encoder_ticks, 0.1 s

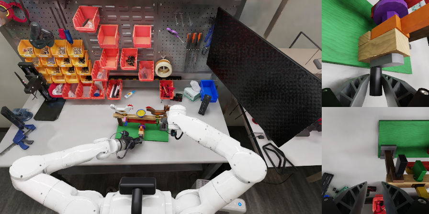R joints 57 -46 -35 -111 1 -28 68, 474 -156 213, 49 -3 -87, 5 100 0, 20. L joints -26 -24 45 -126 -150 3 13, 425 41 34, 47 -64 -61, -3 -70 71, 16. Camera -81 -61 1046, 62 -2 -78, 0 -100 3
2698,1530,1654,784,2059,1734,2827,20,1751,1774,2565,618,337,2083,2201,16

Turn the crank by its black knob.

2698,1530,1654,784,2059,1734,2827,20,1749,1783,2569,619,342,2090,2198,0
